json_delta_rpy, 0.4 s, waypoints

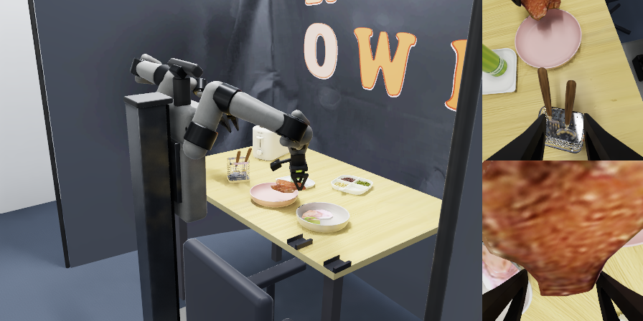R 469 -118 91, 7 -3 -100, 58 81 2, 59. L 396 234 248, -2 -67 -74, -98 16 -12, 33. Base. Camera -733 -1448 843, 54 77 -34, 82 -57 0

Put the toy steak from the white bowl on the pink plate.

{"right": {"position": {"x": -4.3, "y": 48.6, "z": -18.4}, "rotation": {"roll": -0.4, "pitch": 0.1, "yaw": -8.9}, "grip": 0.21}, "left": {"position": {"x": 0.0, "y": -0.1, "z": 0.0}, "rotation": {"roll": 0.0, "pitch": 0.0, "yaw": -0.1}, "grip": 0.38}}
